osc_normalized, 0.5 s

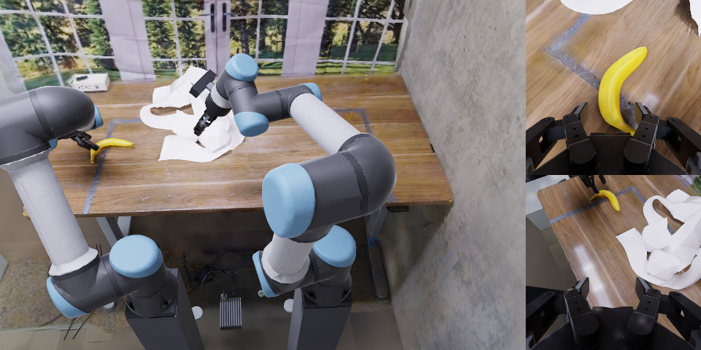R 392 83 299, 26 43 -86, 86 -51 0, 62. L 591 533 56, 29 -40 -87, -81 -58 0, 62. Camera -543 -37 1143, 65 -4 -76, -6 -100 0

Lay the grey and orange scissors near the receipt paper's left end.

[0.000, 0.000, 0.000, 0.000, 0.000, 0.000, -0.45, -0.194, -0.031, 0.373, 0.000, 0.004, 0.001, 0.44]
